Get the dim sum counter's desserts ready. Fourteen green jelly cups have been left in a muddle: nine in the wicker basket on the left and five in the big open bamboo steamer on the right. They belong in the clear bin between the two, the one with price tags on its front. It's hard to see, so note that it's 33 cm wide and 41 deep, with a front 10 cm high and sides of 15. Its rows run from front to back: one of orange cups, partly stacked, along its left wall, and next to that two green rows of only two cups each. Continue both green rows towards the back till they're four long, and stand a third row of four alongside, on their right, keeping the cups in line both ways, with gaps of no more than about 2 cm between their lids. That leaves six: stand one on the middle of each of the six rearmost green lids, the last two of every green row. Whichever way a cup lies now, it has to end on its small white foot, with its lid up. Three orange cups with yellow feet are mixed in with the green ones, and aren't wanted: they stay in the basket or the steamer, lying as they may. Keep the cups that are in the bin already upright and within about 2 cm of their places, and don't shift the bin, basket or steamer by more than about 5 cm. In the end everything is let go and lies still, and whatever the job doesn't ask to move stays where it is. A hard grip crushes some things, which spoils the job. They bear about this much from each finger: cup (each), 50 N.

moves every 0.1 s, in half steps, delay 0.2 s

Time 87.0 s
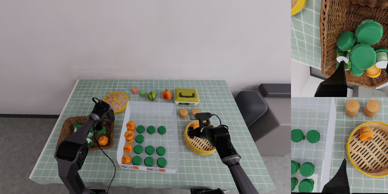C551 R560680334498587550600499505074 L411703358455589506525519405073

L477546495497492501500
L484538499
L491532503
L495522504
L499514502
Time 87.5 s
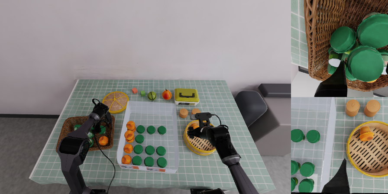C551 R560680334498587550600499505074 L406711356453588497535515407073

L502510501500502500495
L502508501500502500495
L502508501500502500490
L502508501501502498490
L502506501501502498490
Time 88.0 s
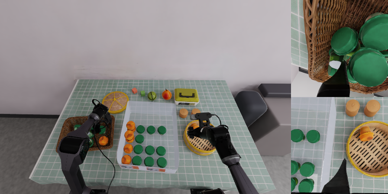C551 R560680334498587550600499505074 L405713357453588498535516408068

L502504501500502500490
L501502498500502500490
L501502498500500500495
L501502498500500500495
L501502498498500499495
